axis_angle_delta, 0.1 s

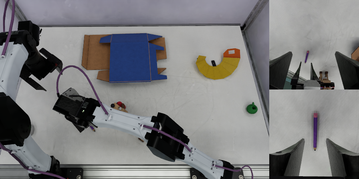R 217 208 44, 32 33 -89, 68 -73 -3, 45. L 356 340 148, 10 14 -99, 81 -58 0, 87. Camera -25 -3 869, 42 1 -91, 0 -100 -1

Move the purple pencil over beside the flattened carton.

right position: 1.1 0.5 0.9; rotation: 0.23 -0.95 -0.21 4.7; gripper: 4.6
